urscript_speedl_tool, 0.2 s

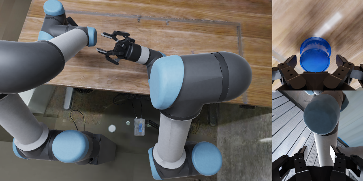R -117 650 404, -83 -56 -2, -37 58 -72, 49. L -356 932 539, -12 99 -8, 64 1 -76, 85. Camera 969, 1 95 31, 100 -1 0

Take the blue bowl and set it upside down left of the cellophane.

speedl(in_tool([0.000, 0.000, 0.000, 0.00, 0.00, 0.00]), a=5) # right
rq_move(107) # right
speedl(in_tool([-0.008, -0.001, -0.059, 0.00, 0.00, 0.00]), a=5) # left
rq_move(1) # left
